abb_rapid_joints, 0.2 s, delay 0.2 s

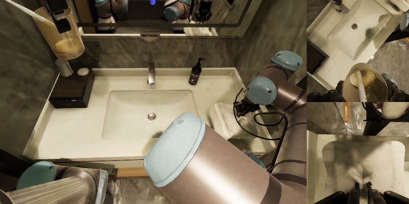R joints 41 -123 139 -105 -90 -50, 261 -437 156, 0 -1 -100, -3 100 -1, 14. L joints -97 -73 -59 -138 90 -137, 216 176 601, 0 0 -100, -77 -64 0, 72. Camera -111 -1 763, 60 -5 -80, -4 -100 3
T_ROB_R: MoveAbsJ [41.3,-123.4,138.6,-105.5,-90.2,-50.3], vmax, fine, tool0;
T_ROB_R: g_MoveTo 14.3;
T_ROB_L: MoveAbsJ [-97.4,-72.6,-59.2,-138.1,90.0,-137.1], vmax, fine, tool0;
T_ROB_L: g_MoveTo 72.3;

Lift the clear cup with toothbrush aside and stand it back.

T_ROB_R: MoveAbsJ [41.3,-122.5,140.5,-108.2,-90.2,-50.3], vmax, fine, tool0;
T_ROB_R: g_MoveTo 0.3;
T_ROB_L: g_MoveTo 32.2;
